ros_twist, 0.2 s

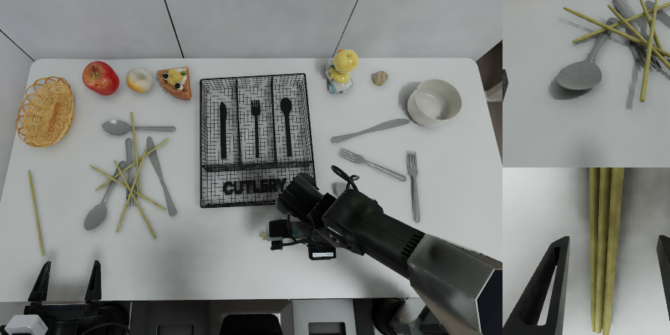R 191 -137 31, 1 0 -100, 100 2 1, 41. L 129 336 96, 99 -1 -11, 0 -100 8, 92. Camera 147 1 699, 27 -1 -96, -2 -100 1

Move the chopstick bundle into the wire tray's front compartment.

right_twist: {linear: {x: -0.004, y: -0.003, z: -0.029}, angular: {x: 0.00, y: 0.00, z: 0.01}}
right_gripper: {position: 0.041}
left_twist: {linear: {x: 0.000, y: 0.000, z: 0.000}, angular: {x: 0.00, y: 0.00, z: 0.00}}
left_gripper: {position: 0.092}
